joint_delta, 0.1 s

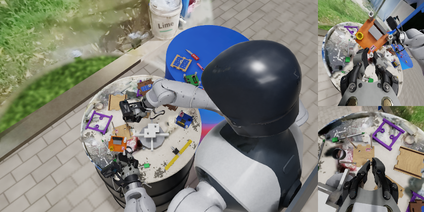R joints -44 -80 49 -77 -55 -27 52, 516 70 57, 33 69 -64, 90 -43 0, 5. L joints 99 -21 -55 -124 10 4 29, 375 198 122, 87 -47 -13, -33 -77 55, 11. Camera -13 398 1192, 36 -37 -86, -72 -70 0

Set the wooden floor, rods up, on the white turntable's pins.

R502500501499501500501495 L500500500500500500500489
